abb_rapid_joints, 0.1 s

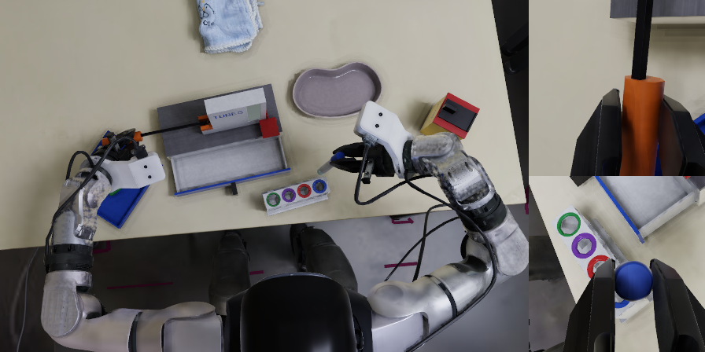R joints -47 -71 14 -18 66 67 50, 248 -102 163, 15 77 -62, 88 -40 -28, 16. L joints -15 79 -17 8 -2 -11 -33, 331 260 74, 69 -29 -66, -71 -10 -70, 18. Camera 114 31 921, 15 -1 -99, -7 -100 0
T_ROB_R: MoveAbsJ [-46.8,-71.4,13.7,-17.5,66.3,66.9,50.3], vmax, fine, tool0;
T_ROB_R: g_MoveTo 16.4;
T_ROB_L: MoveAbsJ [-14.8,78.5,-16.6,7.6,-2.2,-11.3,-33.4], vmax, fine, tool0;
T_ROB_L: g_MoveTo 17.9;

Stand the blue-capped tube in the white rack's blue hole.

T_ROB_R: MoveAbsJ [-49.0,-73.4,16.7,-23.6,61.1,64.0,52.9], vmax, fine, tool0;
T_ROB_R: g_MoveTo 0.0;
T_ROB_L: g_MoveTo 0.0;
